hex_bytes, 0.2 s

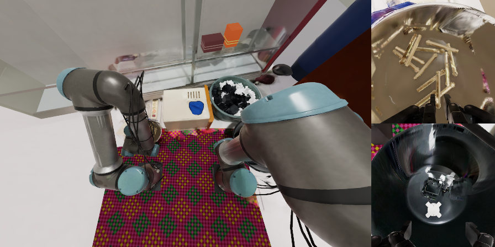R 582 653 151, 0 100 -1, 10 1 100, 87. L -335 905 237, 2 99 11, 97 0 -22, 17. Camera 747, -1 93 38, 100 1 0

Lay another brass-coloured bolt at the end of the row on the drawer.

8008008008008008000037F9802826800800800CD2
